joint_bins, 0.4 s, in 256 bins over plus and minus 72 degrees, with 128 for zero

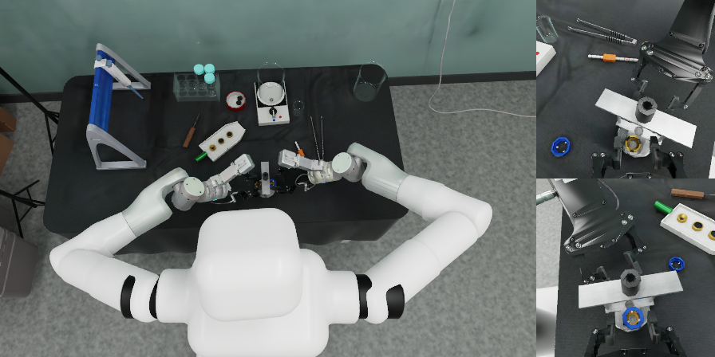R joints 75 54 -109 -101 54 6 29, 367 -45 78, 7 77 -64, 100 -9 0, 38. L joints -26 52 58 -118 -47 35 -9, 361 24 79, 35 -68 -64, -89 -46 0, 34. Camera -42 -16 1229, 34 0 -94, 0 -100 0

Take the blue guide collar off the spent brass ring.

127 126 128 130 128 128 127 140 128 128 128 128 128 127 127 122
